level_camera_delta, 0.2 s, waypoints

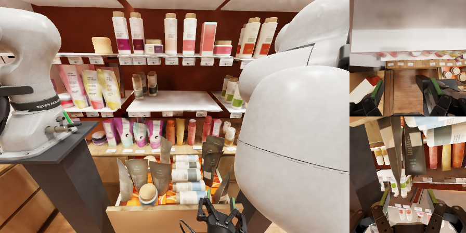R 170 459 263, 31 10 95, -95 -9 31, 77. L -700 -105 547, 0 87 49, 100 -2 4, 91. Camera 851, 1 46 89, 100 -1 0

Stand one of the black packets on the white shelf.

R522521503499504493499
